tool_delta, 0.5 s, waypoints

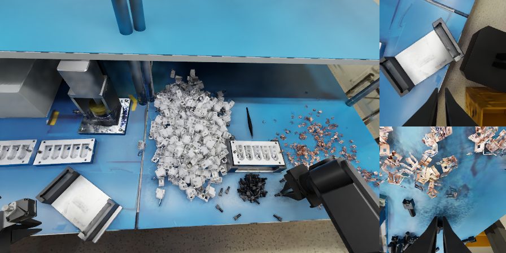R 337 540 98, -19 98 -8, 38 0 -92, 7. L -273 420 1, 31 94 14, 41 0 -91, 9. Camera 553, 7 86 51, 100 -8 0

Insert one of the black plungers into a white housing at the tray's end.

R491476456518512479495 L500500500500500500501
